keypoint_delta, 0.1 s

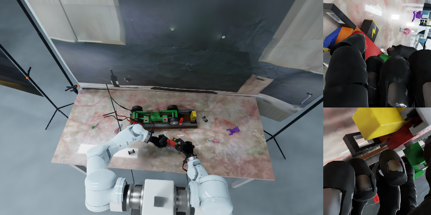R 100 1209 471, -88 32 36, -37 5 -93, 16, tips -25 -128 201, -2 -153 185, -6 -127 125, 12 -123 117, 18 -112 91. L 27 1235 495, 42 85 32, 82 -21 -54, 0, tips 14 143 198, 14 135 183, 4 121 123, 13 120 110, 29 119 94. Camera 1274, 0 84 54, 100 0 0

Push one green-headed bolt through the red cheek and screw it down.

R500500500494501485506499515t500500500i500500500m500500500 L500503499499501500499501500t499500500i500500500l500500500
